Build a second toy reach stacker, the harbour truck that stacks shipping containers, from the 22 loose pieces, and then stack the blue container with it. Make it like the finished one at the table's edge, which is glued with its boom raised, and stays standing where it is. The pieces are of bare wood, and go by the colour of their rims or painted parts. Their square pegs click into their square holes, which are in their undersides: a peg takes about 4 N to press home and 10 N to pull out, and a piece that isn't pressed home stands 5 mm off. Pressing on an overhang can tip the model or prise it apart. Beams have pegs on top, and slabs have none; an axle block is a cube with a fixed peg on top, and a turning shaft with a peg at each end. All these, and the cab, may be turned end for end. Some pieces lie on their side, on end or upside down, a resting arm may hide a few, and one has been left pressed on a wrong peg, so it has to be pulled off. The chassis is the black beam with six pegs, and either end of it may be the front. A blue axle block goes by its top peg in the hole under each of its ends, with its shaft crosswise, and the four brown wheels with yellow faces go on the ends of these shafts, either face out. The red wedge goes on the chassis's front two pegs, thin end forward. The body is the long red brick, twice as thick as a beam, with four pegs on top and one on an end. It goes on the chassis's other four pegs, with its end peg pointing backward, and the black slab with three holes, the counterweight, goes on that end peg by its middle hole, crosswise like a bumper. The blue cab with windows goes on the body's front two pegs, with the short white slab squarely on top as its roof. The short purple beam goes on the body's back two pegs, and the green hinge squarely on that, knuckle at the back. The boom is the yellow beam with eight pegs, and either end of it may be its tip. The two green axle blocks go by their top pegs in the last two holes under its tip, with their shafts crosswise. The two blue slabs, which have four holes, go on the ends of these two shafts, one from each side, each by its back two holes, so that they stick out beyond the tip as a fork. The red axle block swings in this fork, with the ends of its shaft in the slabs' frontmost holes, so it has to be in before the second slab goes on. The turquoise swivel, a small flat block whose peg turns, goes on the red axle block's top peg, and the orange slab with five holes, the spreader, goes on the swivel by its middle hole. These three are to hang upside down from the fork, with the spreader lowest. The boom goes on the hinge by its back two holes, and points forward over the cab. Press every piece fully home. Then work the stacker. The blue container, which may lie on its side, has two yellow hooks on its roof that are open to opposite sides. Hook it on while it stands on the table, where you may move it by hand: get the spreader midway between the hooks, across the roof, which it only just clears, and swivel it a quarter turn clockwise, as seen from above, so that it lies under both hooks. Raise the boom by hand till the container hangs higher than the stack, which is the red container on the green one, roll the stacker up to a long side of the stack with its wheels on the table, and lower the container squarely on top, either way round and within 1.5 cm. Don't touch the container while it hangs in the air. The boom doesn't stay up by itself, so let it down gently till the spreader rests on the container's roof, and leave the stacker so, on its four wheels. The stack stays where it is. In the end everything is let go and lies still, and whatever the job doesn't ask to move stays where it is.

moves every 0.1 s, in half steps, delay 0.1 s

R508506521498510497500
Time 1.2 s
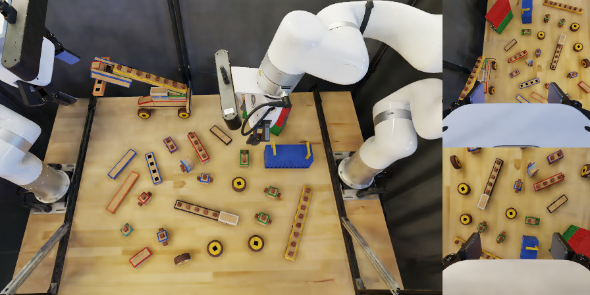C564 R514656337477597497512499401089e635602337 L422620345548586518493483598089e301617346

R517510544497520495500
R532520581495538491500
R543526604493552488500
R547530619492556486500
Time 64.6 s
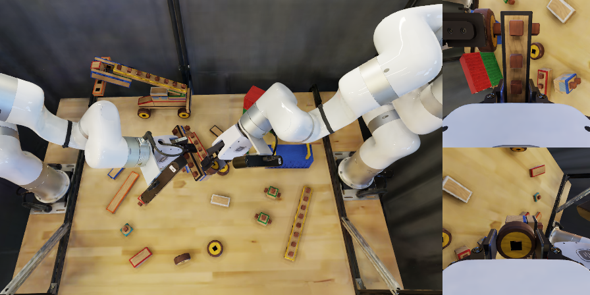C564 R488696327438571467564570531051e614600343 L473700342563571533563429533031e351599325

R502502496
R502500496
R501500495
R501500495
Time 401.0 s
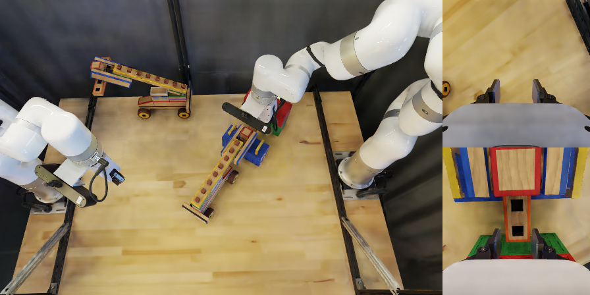C564 R530727383500600500580500440041e607600346 L414704323500600501584500446048e315609350

R526500473500548500500
R526500469500550500500
R521500464500550500500
R518500464500548500500
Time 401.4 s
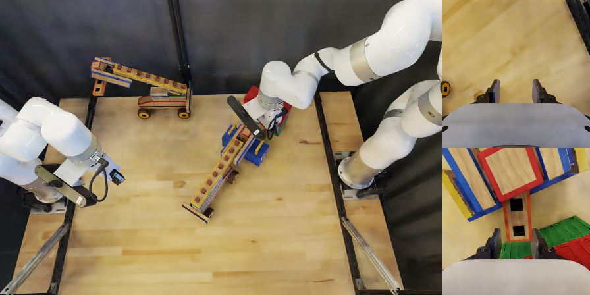C564 R535728377500600500551500414041e612600342 L414704323501600501584500446048e315609350

R514500461500548500500
R511500461500550500500
R510500462502548499500
R510500462502546499500
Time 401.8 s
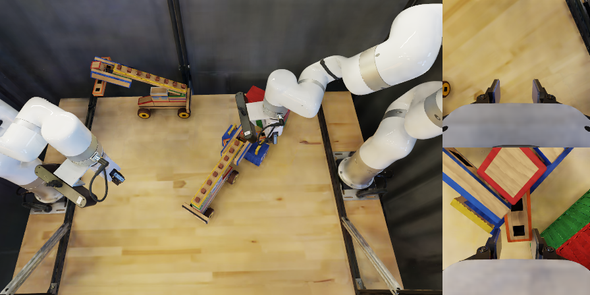C564 R538728370500600500512500401041e616600338 L414704323500600501584500446048e315609350

R505500462501542502500
R501500462501540502500
R496500463500542500500
R493500465500542500500
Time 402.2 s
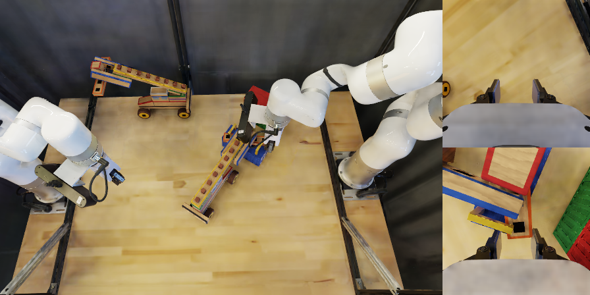C564 R539728363500600500481500402041e619600335 L414704323500600501584500446048e315609350

R490500467500540500500
R485500467500538500500
R486500476500528500500
R490500483500518500500
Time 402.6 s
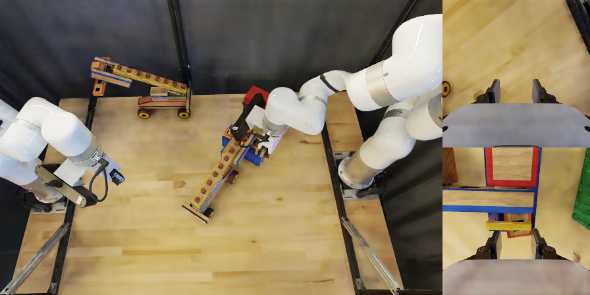C564 R537728355500600500447500415041e619600334 L414704323500600501584500446048e315609350

R495500491500508500500
R498500497
hold
hold
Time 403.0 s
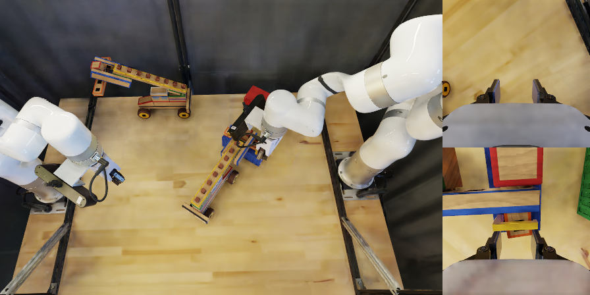C564 R536728354500600500442500418041e618600334 L414704323500600501584500446048e315609350

R499492498
R499484498
R494454501501496502500
R491432501501492502500
R468426501497466507506
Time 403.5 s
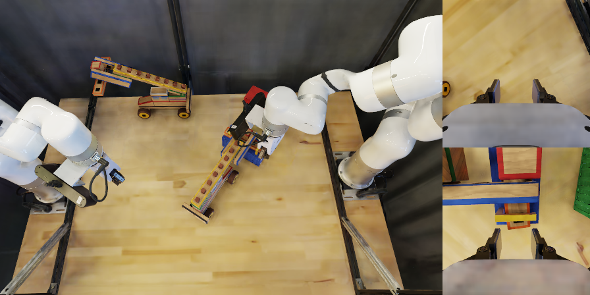C564 R536722353502600500445501417041e622600332 L414704323500600501584500446048e315609350

R454436497492438510506
R443446499489424513500
R438456497490412515500
R438460497491410517500
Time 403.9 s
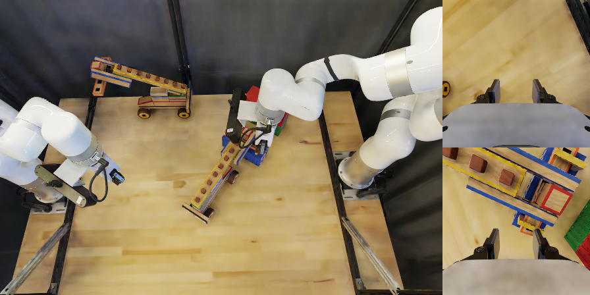C564 R527710352496600493495493400046e624601334 L414704323500600501584500446048e315609350

R437460496492412518500
R438458497494414522500
R438458497495412524500
R449482500498432520500
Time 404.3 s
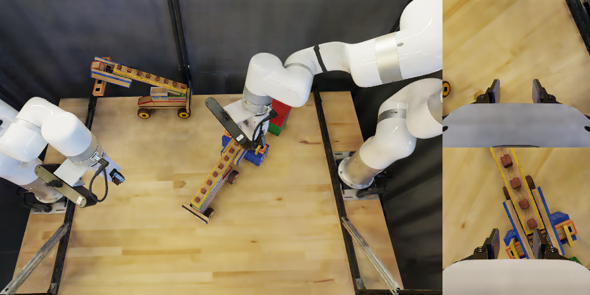C564 R514701350490598483564493424046e619600339 L414704323500600501584500446048e315609350

R459504501498452515500
R484520500499476505500
R495524503
R502516499
